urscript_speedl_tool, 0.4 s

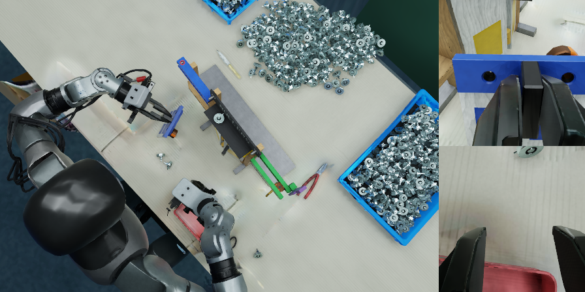R -82 947 39, -48 76 45, 65 -4 76, 37. L -132 864 213, 82 38 -43, -46 0 -89, 10. Camera 1013, 0 99 16, 100 0 0

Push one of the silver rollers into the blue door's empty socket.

speedl(in_tool([0.064, 0.026, 0.080, 0.23, -0.12, -0.27]), a=5) # right
rq_move(137) # right
speedl(in_tool([-0.002, -0.001, -0.001, 0.03, 0.01, -0.01]), a=5) # left
rq_move(255) # left
